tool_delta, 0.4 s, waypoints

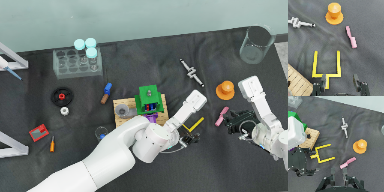R 239 910 385, -33 71 63, 88 0 47, 17. L 134 1031 393, 46 77 44, 71 -2 -71, 59. Camera 1083, 0 90 44, 100 0 0

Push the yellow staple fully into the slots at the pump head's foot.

R500500500 L500500508500500500499
